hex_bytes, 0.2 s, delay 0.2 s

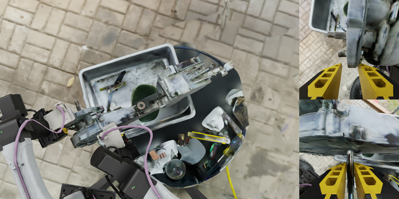R -105 971 11, -25 81 53, 89 -2 45, 16. L -285 965 57, 35 93 15, 51 -5 -86, 35. Camera 1193, 0 99 14, 100 0 0

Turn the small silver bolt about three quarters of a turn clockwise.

800800800800800800FFF7ED7F97FE80A7F87F4A24
